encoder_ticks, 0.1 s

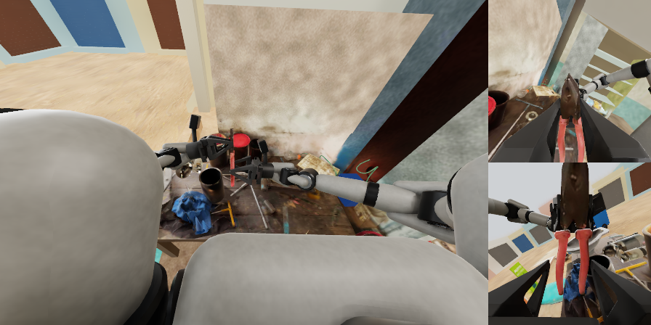R joints -32 46 -65 -108 65 -6 -43, 397 91 234, -2 100 9, 89 6 -45, 68. L joints -44 74 -69 -108 89 -16 -65, 439 104 308, 15 -97 16, -89 -6 45, 30. Torso joints 560. Base. Camera 65 62 614, 69 -1 -73, 1 -100 3
1688,2575,1311,816,2784,1975,1554,68,1550,2893,1266,820,3057,1862,1306,30,560,0,0,2048

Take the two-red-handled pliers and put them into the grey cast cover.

1688,2597,1312,816,2784,1967,1531,69,1550,2893,1266,822,3057,1862,1301,0,560,0,0,2048
